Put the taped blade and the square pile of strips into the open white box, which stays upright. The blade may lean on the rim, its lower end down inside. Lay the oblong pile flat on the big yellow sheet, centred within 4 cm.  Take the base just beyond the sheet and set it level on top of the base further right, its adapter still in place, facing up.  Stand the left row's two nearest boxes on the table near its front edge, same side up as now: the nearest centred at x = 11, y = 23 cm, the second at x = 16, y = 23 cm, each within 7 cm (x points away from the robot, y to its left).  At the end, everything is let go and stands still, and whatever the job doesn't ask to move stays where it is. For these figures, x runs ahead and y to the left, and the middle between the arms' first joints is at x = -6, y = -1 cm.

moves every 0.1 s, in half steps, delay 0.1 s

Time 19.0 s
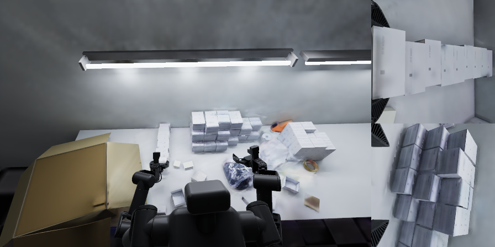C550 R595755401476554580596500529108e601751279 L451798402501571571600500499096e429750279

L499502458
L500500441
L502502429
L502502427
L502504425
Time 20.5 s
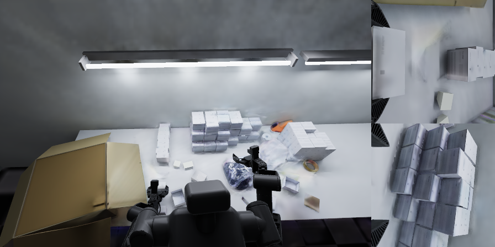C550 R595755401476554580596500529108e601751279 L453798352499570571600500501096e427733231

L503506433e512450441
L502506451
L502508463
L501510469
L503514469
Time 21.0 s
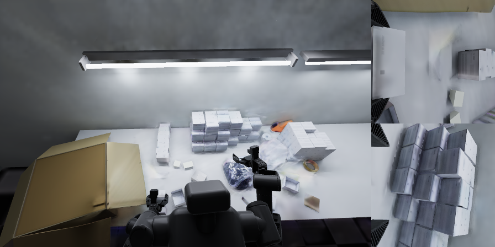C550 R595755401476554580596500529108e601751279 L453799340499570571600500502096e429724221

L502510477
L502512486
L501512492
L501514492
L501512494
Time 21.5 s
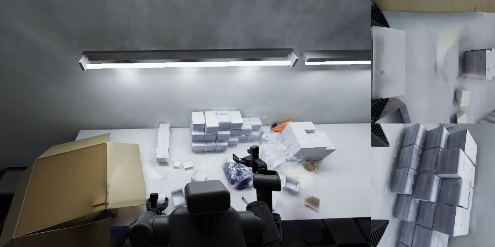C550 R595755401476554580596500529108e601751279 L453802337499571571600500502096e429722218

L501512492
L501510494
L501508494
L501506496
L501506496500500500514
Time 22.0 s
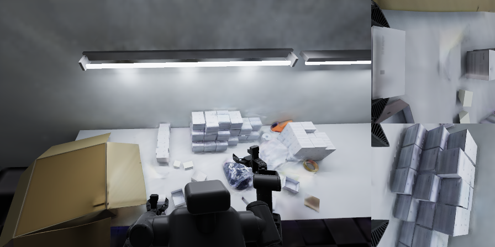C550 R595755401476554580596500529108e601751279 L453804336499570571600500502096e429721218

L501506496500500500513
L501504496500500500511
L502502498500500500506
hold
hold
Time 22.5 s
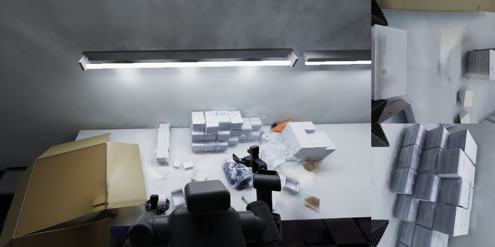C550 R595755401476554580596500529108e601751279 L453804335499570571600500502109e429721218

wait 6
L500490498
L500480498
L499458494
L499440492
L502440502498506500500
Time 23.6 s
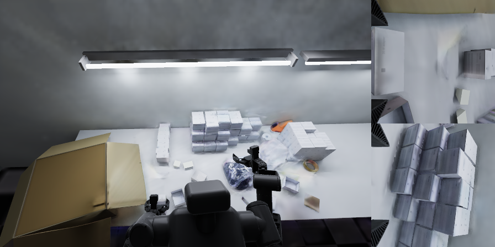C550 R595755401476554580596500529108e601751279 L454797334499570571600500502109e427719218

L504448513498510502500
L509462539500522502495
L515478556500530500495
L514484573500536502492
L517490576501538504494
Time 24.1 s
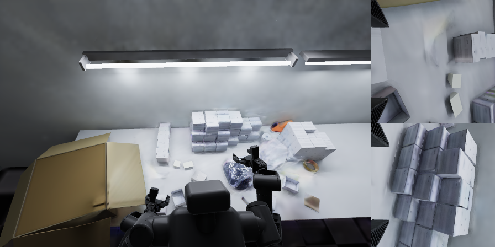C550 R595755401476554580596500529108e601751279 L458790342515573567598498480104e418721227

L514488581501538504493
L517490576498538502495
L513490579501538504493
L517492576501538504495
L517492576499538504493
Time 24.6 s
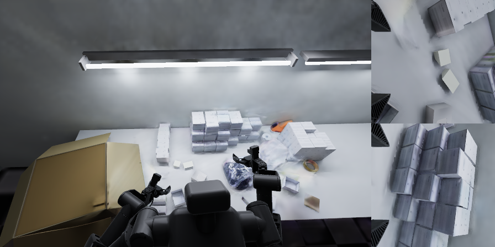C550 R595755401476554580596500529108e601751279 L464789360536574557585499447094e404726254

L517492576499538504495
L515492579501536504493e484492608
L519492576501536504494e497496602
L521490576501538504492
L519490578501538504494
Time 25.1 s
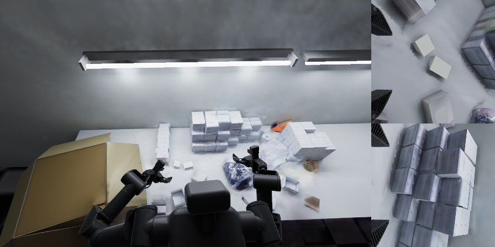C550 R595755401476554580596500529108e601751279 L470789377552576539561499421085e400724282

L517490578501536504493
L521490576500536502495
L519492576501538504493
L518494574501538504495
L517498566501536506494
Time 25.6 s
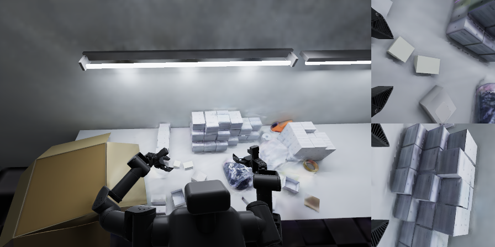C550 R595755401476554580596500529108e601751279 L475788394560578517529499404076e407724305

L512504559501534506500
L509514543499534508500
L504522534500534510500
L501526520500530510500
L498526512502524510500
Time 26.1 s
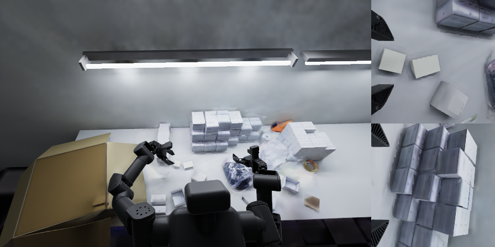C550 R595755401476554580596500529108e601751279 L478793403557582498497500400073e419722322

L497522507501520508500
L499514504501512504500
L499510504501508504500
L498510502501510504500
L500508502501510504500
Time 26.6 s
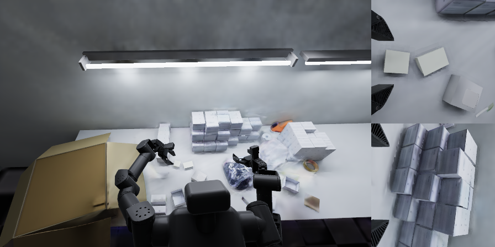C550 R595755401476554580596500529108e601751279 L478797404552585491484500401073e426721328

L498508502501508504500
L498508502501508504500
L498506502500506502500
L499502504
L499502504502502502500
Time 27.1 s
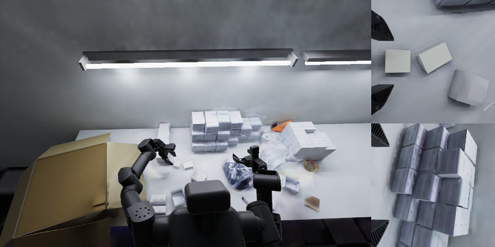C550 R595755401476554580596500529108e601751279 L478799404549586488478499403073e429721330

hold
hold
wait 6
L510516500
L520534499
L527544493
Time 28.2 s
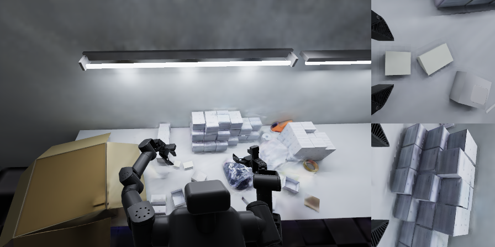C550 R595755401476554580596500529108e601751279 L480802405549587489477501403073e431721331

L525548490
L519540491
L513532492
L506516497498500498460
L502506498498500498460
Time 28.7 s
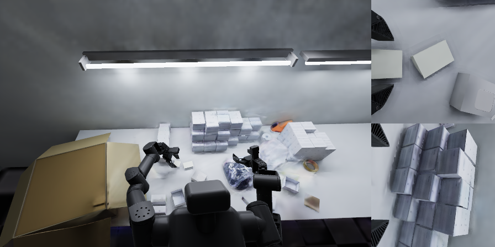C550 R595755401476554580596500529108e601751279 L484811403549586489476500403064e437723332

L498502500500500500469
L500500500500500500486
L500502498500500500486
L500502498500500500486
L500492498
L498482498
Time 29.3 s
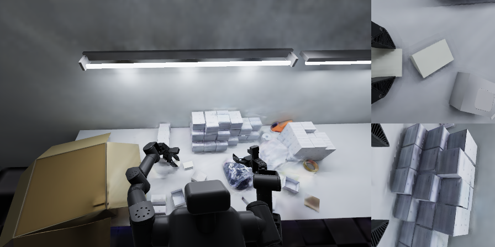C550 R595755401476554580596500529108e601751279 L484810403549587489477500403047e437723332

L500458500
L500440500
L502436502
L503442504
L503462504
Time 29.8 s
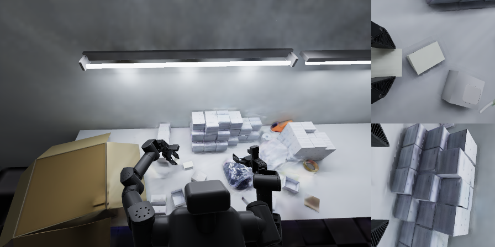C550 R595755401476554580596500529108e601751279 L484798403549586488477500403047e430722330

L500480502
L500494500
hold
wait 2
L500498490498498500490
L501498482498494500490
